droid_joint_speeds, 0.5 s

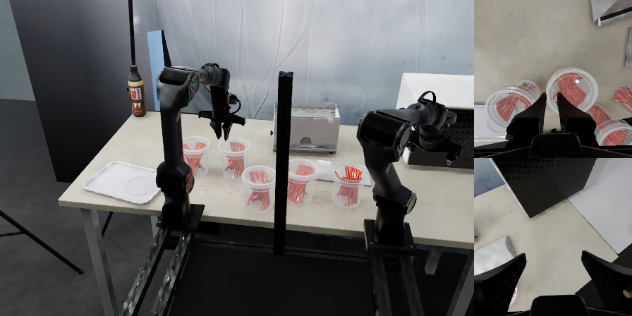R joints -35 55 -34 4 40 -6, 200 -428 193, 49 -30 -81, -52 -85 0, 100. L joints -15 95 -66 0 63 0, 307 219 144, 10 -2 -99, -23 -97 0, 20. Camera -966 -34 836, 85 14 -52, 16 -99 0

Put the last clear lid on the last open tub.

[0.00, 0.00, 0.00, 0.00, 0.00, 0.00, 0.00, 0.44, -0.14, 0.18, 0.01, -0.08, -0.02, 0.80]
